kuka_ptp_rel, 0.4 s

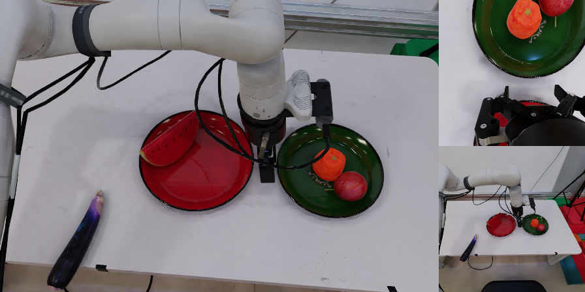R joints -140 -72 -16 -79 -62 -83 -1, 563 -33 49, 8 -12 -99, -84 -54 0, 88. Camera 178 -181 801, 41 29 -87, 58 -82 0

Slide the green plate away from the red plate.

PTP_REL {A1 -2.52, A2 -2.41, A3 -0.66, A4 2.11, A5 -1.28, A6 1.89, A7 -0.03}
GRIP(88.7)
